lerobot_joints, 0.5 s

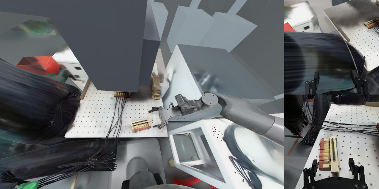R joints 26 64 -61 -100 39 -13 54, 271 -76 49, -12 91 -39, 99 13 0, 69. L joints 75 51 -83 -97 -48 19 -71, 257 528 231, 71 -39 -58, -49 -87 -1, 70. Camera 175 37 453, 51 -14 -85, -10 -99 11
{"right_j1.pos": 25.6, "right_j2.pos": 63.6, "right_j3.pos": -60.9, "right_j4.pos": -100.0, "right_j5.pos": 38.9, "right_j6.pos": -12.6, "right_j7.pos": 54.4, "right_grip.pos": 98, "left_j1.pos": 75.4, "left_j2.pos": 51.0, "left_j3.pos": -82.8, "left_j4.pos": -96.6, "left_j5.pos": -47.7, "left_j6.pos": 19.1, "left_j7.pos": -70.7, "left_grip.pos": 100}

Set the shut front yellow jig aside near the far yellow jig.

{"right_j1.pos": 25.7, "right_j2.pos": 65.7, "right_j3.pos": -61.0, "right_j4.pos": -103.3, "right_j5.pos": 37.9, "right_j6.pos": -10.1, "right_j7.pos": 53.0, "right_grip.pos": 100, "left_j1.pos": 75.4, "left_j2.pos": 51.0, "left_j3.pos": -82.8, "left_j4.pos": -96.6, "left_j5.pos": -47.7, "left_j6.pos": 19.1, "left_j7.pos": -70.7, "left_grip.pos": 100}
